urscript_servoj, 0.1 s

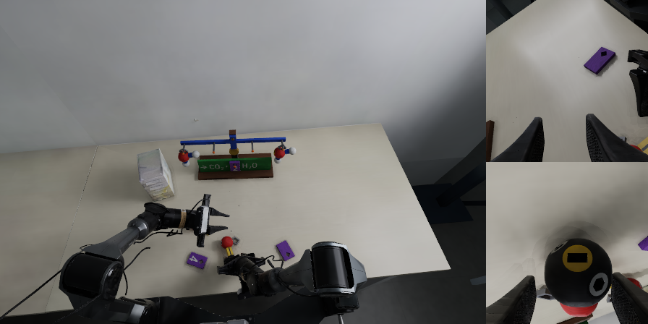R joints 83 105 -35 -97 29 -10, 145 12 37, 53 36 -77, -16 93 33, 60. L joints -18 95 -41 98 -58 -21, 233 31 173, 2 -88 -47, -87 22 -45, 33. Camera -87 -25 983, 56 -3 -83, -9 -100 -3
servoj([1.4444, 1.8260, -0.6065, -1.6900, 0.4977, -0.1799]) # right
rq_move(101) # right
servoj([-0.3079, 1.6638, -0.7215, 1.7044, -1.0205, -0.3591]) # left
rq_move(170) # left

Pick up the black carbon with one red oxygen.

servoj([1.4532, 1.8082, -0.6044, -1.6528, 0.4988, -0.2185]) # right
rq_move(91) # left
